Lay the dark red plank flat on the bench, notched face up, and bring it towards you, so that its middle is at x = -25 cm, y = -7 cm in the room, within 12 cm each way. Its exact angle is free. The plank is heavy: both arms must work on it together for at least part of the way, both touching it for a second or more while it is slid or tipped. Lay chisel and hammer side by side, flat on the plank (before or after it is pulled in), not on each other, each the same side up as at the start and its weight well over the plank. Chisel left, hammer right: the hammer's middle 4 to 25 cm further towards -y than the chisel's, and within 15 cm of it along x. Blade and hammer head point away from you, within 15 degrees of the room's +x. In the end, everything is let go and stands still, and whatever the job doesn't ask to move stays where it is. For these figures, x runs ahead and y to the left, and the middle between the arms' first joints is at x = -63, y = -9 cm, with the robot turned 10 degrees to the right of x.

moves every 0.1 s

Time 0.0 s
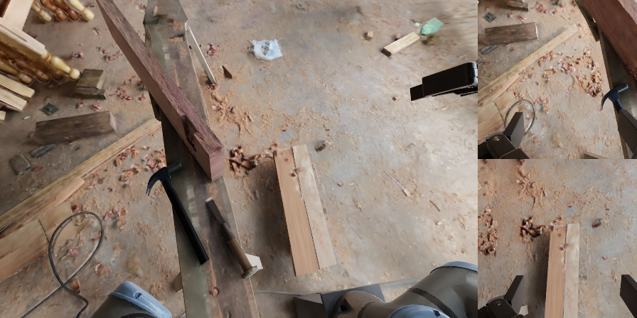C563 R582572322492589546599500517088 L403569295494587548599499515088

R486506506499508505500 L501506515499498500500
R471511511499517511500 L503512531498497500500
R451520519498528518500 L505521553497495500500
R442523523497534521500 L505525563497494500500
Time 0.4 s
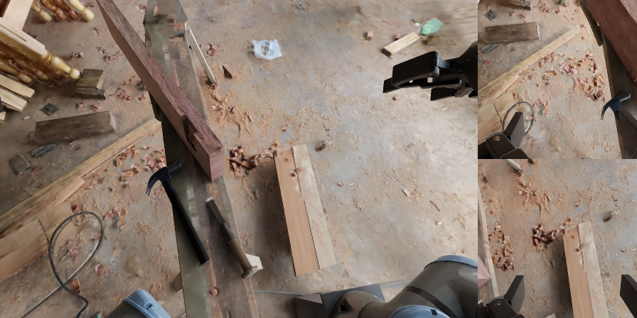C563 R570576326489588546598516493088 L404574308492588546598499520088

R434527526496538524500 L506528572497493500500
R432527526496538525500 L506528573497493501500
R432528526495538526500 L507528573498492501500
R432527527494538526500 L507528573499492501500
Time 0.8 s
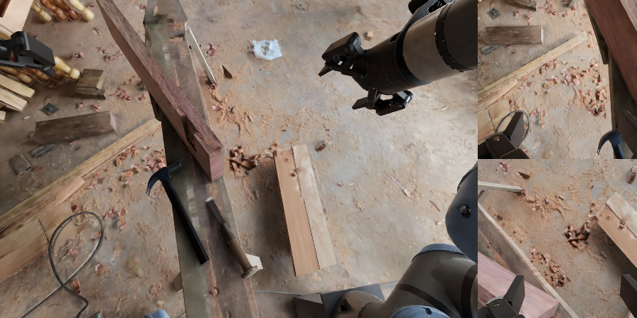C563 R545586336484587547574542448088 L406584334487590542596501529088

R432527527493539526500 L507528573500492501500
R431527526492538526500 L506528574500492502500
R432528526491538526500 L506528574501492502500
R432526527491538526500 L506528574502492502500
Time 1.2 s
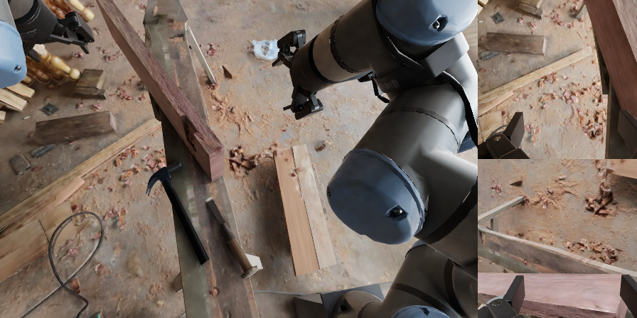C563 R520596345479585547524551418088 L407594361480589541592503539088

R431527527491538526500 L507528573503492502500
R431526527490538526500 L507529574503491502500
R431527526489537526500 L507529574504491502500
R431526526488537527500 L506529574504492502500
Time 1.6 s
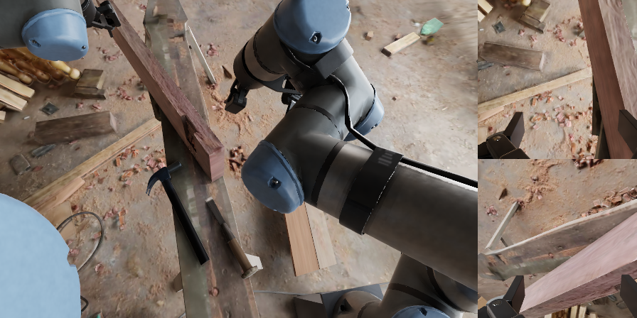C563 R495606355474584547467538414088 L409605388474587542587503549088

R431527526487536527500 L507528573505492502500
R431527527487537527500 L506528574506492501500
R434526526488532523500 L507528571506493501500
R436525524489527519500 L506527569506495501500
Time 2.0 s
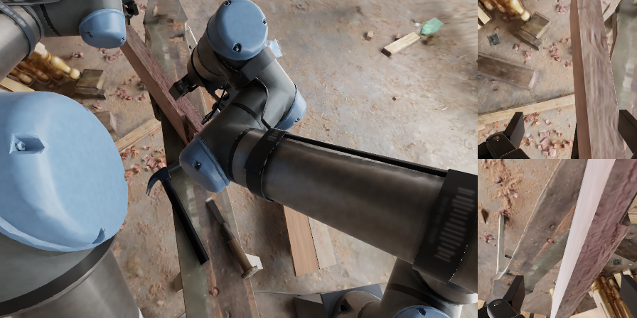C563 R470615364468582547425508435088 L411615415468583545582501557088

R447520520494514511500 L506523557503497501500
R456517516497506505500 L505519547
R476509509 L503511525
R490504505 L502506511
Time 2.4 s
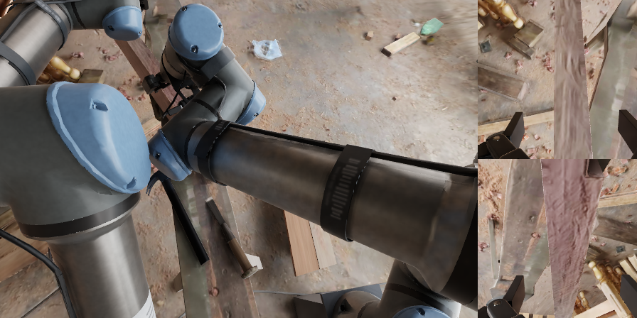C563 R456621369466582546419500441088 L412620430466582546581500558088

hold
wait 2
R498512505 L499513505
R495523510 L497524510
R493533513 L494533514
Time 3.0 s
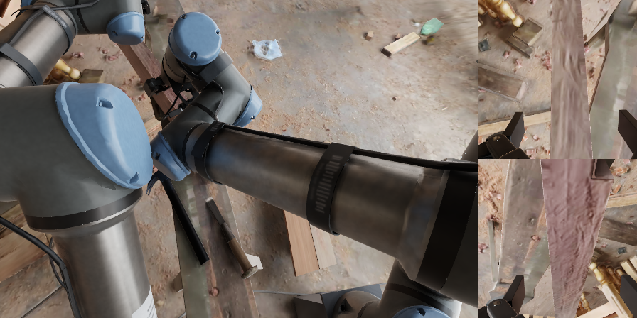C563 R455626371467582546419500442088 L412626432466582546581500558088

R491534513 L492533514
R492532512 L491532512
R492528511 L491528511
R496516506 L494517506
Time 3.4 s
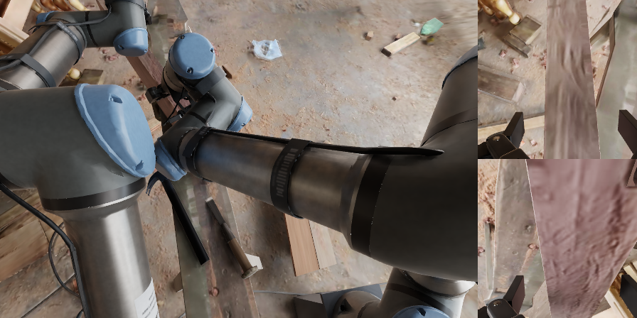C563 R453637375467582546419500442088 L409637436466582546581500558088

R498507502 L496507503
hold
hold
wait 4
R500500500500500500460 L500500500500501500460
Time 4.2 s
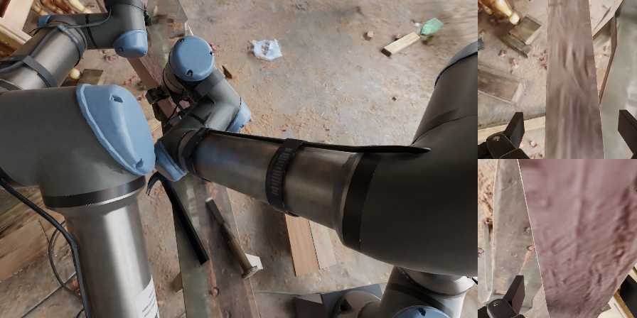C563 R452638375466582546419500441087 L409638436467582546581500558087

R500500500500500500460 L500500500500501500460
R500500500500500500460 L500500500500501500460
R500500500500500500460 L500498500500500500460
R500500500500500500460 L500498500500500500460
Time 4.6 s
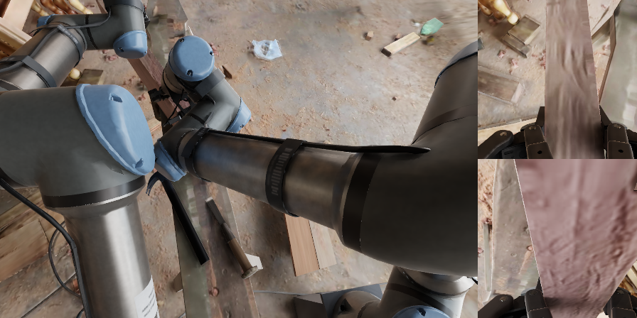C563 R452638375466582546419500441046 L409638436467582546582500558046

R501500501500501500460 L500498500500500500460
R501500501500501500460 L500498500500500500460
R501500501500501500460 L500498500500500500460
hold
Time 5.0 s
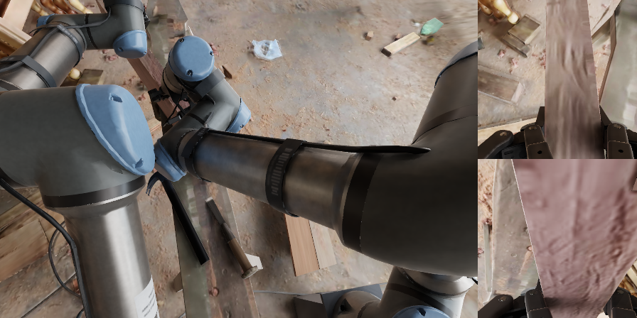C563 R452638375466582546419500442047 L409638436467582546582500558046

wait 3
R500497501 L500496500
R500495501 L500493500
R500490501 L500488501
R500486502 L500483502
R500483502501499500490 L499480501502499500490
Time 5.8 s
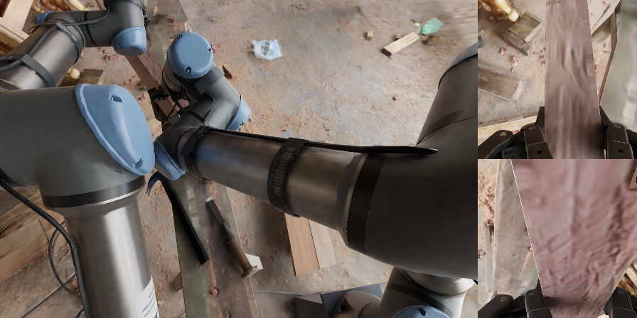C563 R453636375467583546419500442047 L409637436467583545582501558046

R501483502 L498478500
R505486502501496501490 L497481496502496501490
R507487502501494501490 L496484493501494501490
R513491502501490501490 L494489487501490501490
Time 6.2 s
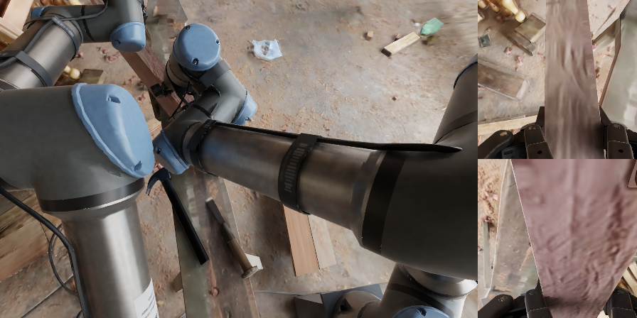C563 R455634375465583544422501437047 L408634434465583543578501562046

R515493501501489501490 L495490483502489500490
R520495500501486501490 L495491477502487500490
R522493500501485501490 L495490473502485500490
R526493500501483501490 L497491467501483501490
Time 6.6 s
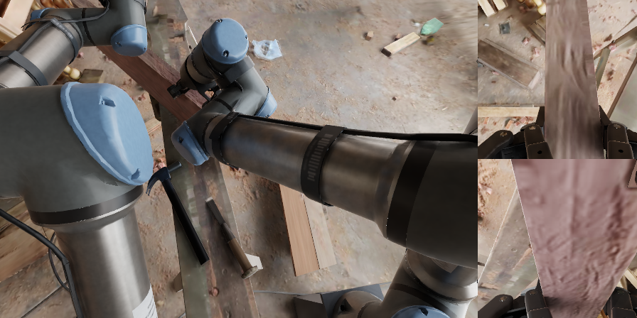C563 R463633375458583537434501425047 L406634425458583537566500575046

R527494500500481501490 L497492463501481501490
R527494501501480501490 L498492459501480501490
R527494501501480501490 L500492458502480501490
R525495501501480501490 L502492456502481501490
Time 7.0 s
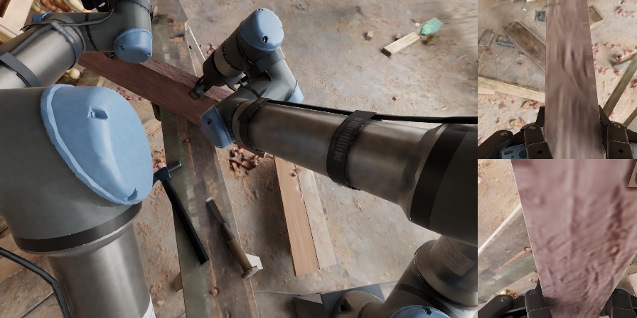C563 R473633375450583526454500411047 L406634409449583525546501589046

R525495501500480501490 L504493455502481501490
R523494502500480501490 L506492454501480500490
R522495502501480501490 L508492453501480500490
R520495502501480501490 L509493452501480501490
